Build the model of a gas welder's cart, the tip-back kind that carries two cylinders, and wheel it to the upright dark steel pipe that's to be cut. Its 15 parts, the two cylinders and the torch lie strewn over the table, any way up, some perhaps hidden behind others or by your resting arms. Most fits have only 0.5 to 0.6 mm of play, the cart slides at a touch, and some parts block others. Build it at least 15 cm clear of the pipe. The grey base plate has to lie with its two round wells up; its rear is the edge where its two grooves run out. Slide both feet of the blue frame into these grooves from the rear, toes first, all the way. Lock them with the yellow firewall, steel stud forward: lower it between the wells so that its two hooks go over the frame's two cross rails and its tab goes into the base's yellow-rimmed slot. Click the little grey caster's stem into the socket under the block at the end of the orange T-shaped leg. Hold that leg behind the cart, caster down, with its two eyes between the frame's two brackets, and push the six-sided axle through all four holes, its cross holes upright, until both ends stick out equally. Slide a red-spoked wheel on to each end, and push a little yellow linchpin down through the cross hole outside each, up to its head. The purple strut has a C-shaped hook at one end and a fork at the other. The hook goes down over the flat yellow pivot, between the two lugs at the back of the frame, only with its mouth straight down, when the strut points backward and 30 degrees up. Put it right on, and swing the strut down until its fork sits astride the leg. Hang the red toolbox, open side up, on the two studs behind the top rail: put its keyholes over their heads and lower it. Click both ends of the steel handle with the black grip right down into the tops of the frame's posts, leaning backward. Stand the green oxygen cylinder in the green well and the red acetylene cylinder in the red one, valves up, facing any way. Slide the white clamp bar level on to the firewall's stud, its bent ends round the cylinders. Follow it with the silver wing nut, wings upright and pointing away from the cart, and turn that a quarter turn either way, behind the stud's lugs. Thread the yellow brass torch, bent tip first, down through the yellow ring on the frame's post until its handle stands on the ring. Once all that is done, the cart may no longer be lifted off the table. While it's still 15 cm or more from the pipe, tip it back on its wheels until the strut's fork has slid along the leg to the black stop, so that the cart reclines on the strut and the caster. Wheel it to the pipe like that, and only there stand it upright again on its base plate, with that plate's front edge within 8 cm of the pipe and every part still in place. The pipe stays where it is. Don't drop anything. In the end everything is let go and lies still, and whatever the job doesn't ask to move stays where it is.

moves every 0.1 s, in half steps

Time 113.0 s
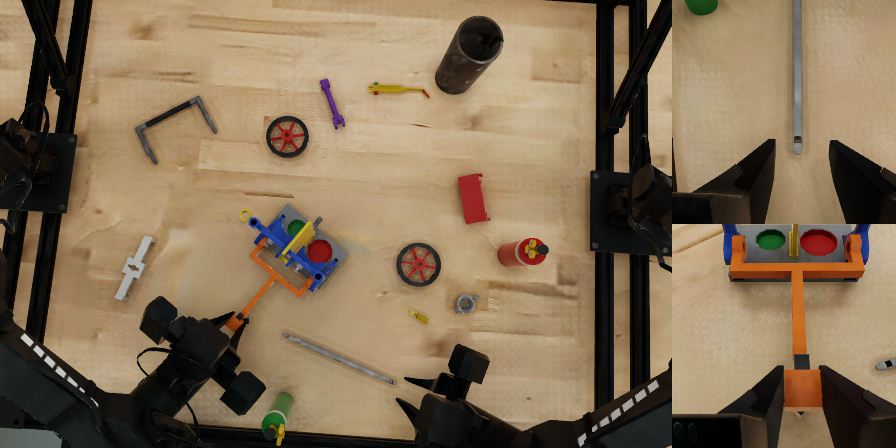C583 R464678237545571554577499437018 L523682212435571528539499592028

R500510500
R498512500
R498508500
R500504502
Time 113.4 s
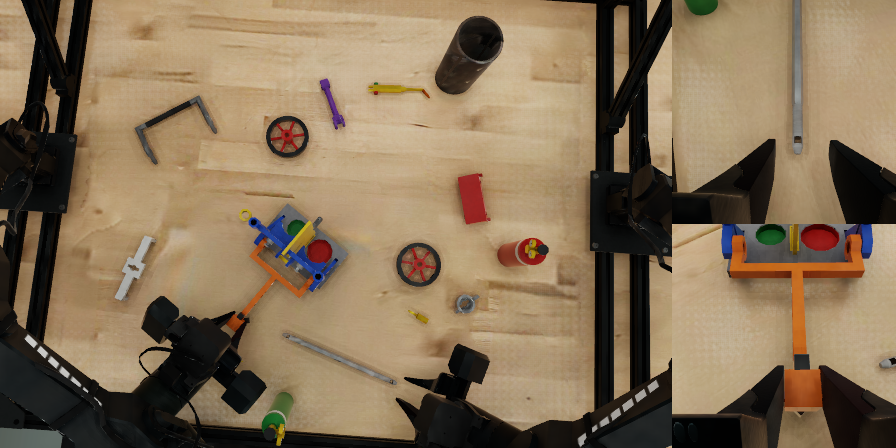C583 R464679237545571555577500437018 L523682212435571528539499592028

hold
hold
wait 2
L488510505
L481520509
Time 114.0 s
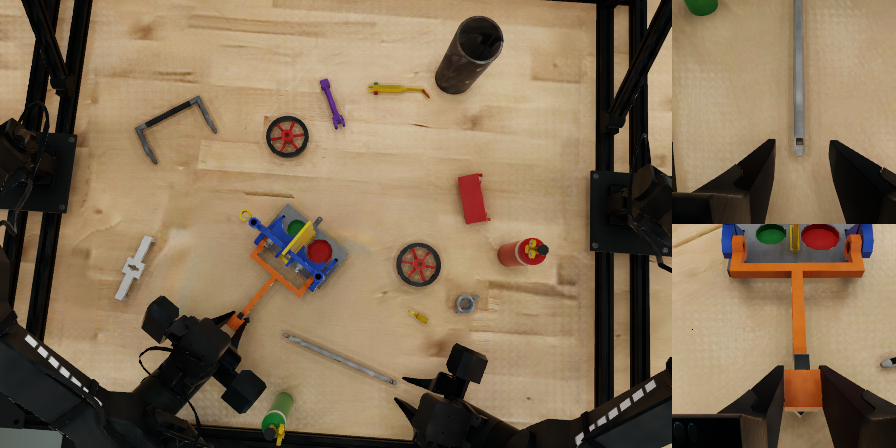C583 R464679237545571555577500437018 L522683212435571528540500592028

L481520509
L486516507
L488514505
L488512505
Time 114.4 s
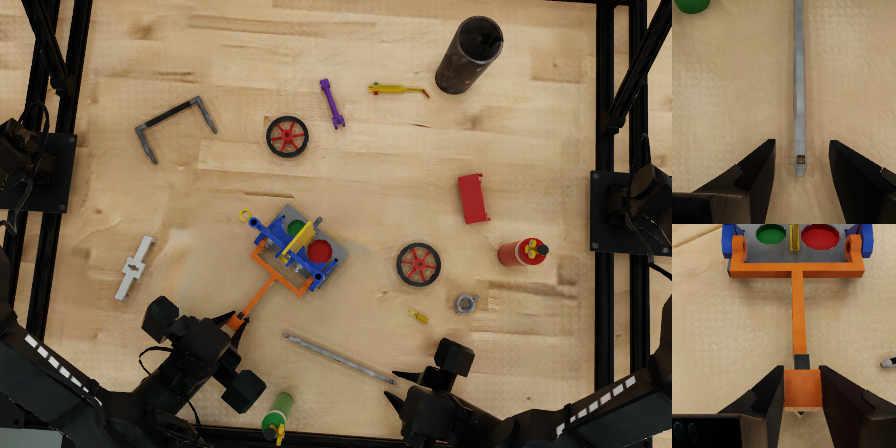C583 R464679237545571555577500437018 L519686213435571528540500592028

L490510505
L494506502
L496506502
L496506502
